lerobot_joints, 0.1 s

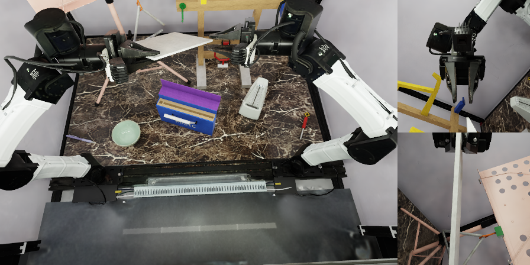R joints 45 77 91 -18 -40 -65, 216 -54 471, 13 99 -7, 50 -1 87, 26. L joints -45 70 91 -24 43 62, 156 83 498, 4 -100 -4, -51 1 -86, 5. Camera -189 -3 878, 38 -1 -92, -4 -100 -1
{"right_j1.pos": 45.2, "right_j2.pos": 77.2, "right_j3.pos": 90.7, "right_j4.pos": -18.1, "right_j5.pos": -39.5, "right_j6.pos": -64.8, "right_grip.pos": 27, "left_j1.pos": -44.6, "left_j2.pos": 69.9, "left_j3.pos": 90.9, "left_j4.pos": -24.4, "left_j5.pos": 42.6, "left_j6.pos": 61.9, "left_grip.pos": 6}

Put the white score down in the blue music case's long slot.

{"right_j1.pos": 47.7, "right_j2.pos": 77.6, "right_j3.pos": 89.5, "right_j4.pos": -16.0, "right_j5.pos": -36.5, "right_j6.pos": -63.8, "right_grip.pos": 28, "left_j1.pos": -44.6, "left_j2.pos": 69.9, "left_j3.pos": 90.9, "left_j4.pos": -24.4, "left_j5.pos": 42.6, "left_j6.pos": 61.9, "left_grip.pos": 0}
